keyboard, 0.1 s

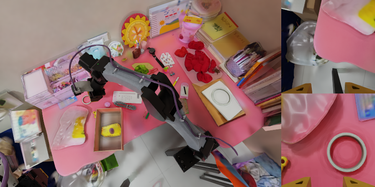R -240 638 263, -52 82 -26, -43 1 90, 22. L -302 463 -64, -28 91 30, 75 1 66, 24. Camera 702, 0 92 40, 100 0 0

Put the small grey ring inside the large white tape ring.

R> a1 f1 s1 x1 L> x1
